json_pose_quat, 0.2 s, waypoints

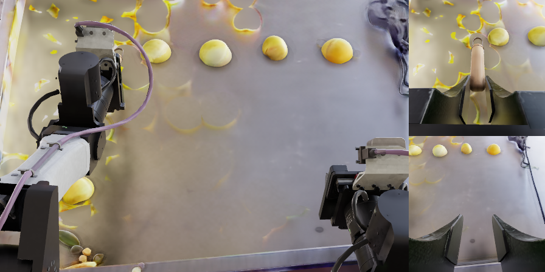R 412 -228 149, 98 1 -22, 1 -100 0, 48. L 652 157 94, 95 -7 -31, -7 -100 1, 23. Camera -1 1 852, 57 -2 -82, -1 -100 2
{"right": {"position": [0.412, -0.228, 0.149], "rotation": [0.003, -0.781, -0.002, -0.625], "gripper": 0.048}, "left": {"position": [0.652, 0.157, 0.094], "rotation": [0.023, 0.808, -0.025, 0.588], "gripper": 0.023}}

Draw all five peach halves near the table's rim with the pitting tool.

{"right": {"rotation": [0.003, -0.780, -0.002, -0.626], "gripper": 0.047}, "left": {"position": [0.684, 0.140, 0.096], "rotation": [0.030, 0.789, -0.037, 0.612], "gripper": 0.000}}
